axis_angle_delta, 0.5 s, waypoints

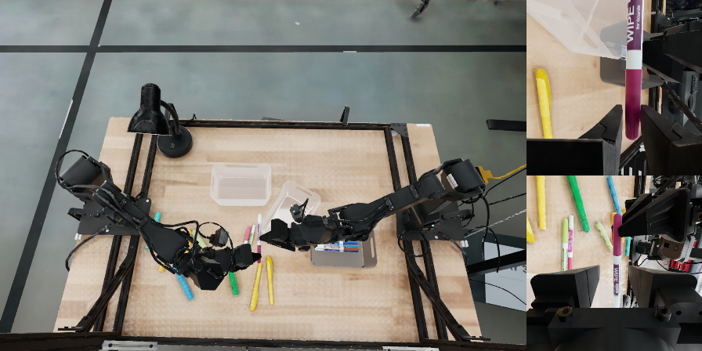R -102 15 160, 1 86 -52, -1 52 86, 33. L -148 45 155, 22 -84 -50, -1 -51 86, 11. Camera -321 27 1023, 43 0 -90, 2 -100 1

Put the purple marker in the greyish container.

right position: 0.0 2.1 -1.1; gripper: 0.0
left position: 0.0 0.0 0.0; rotation: -0.05 0.96 0.28 0.4; gripper: 0.0
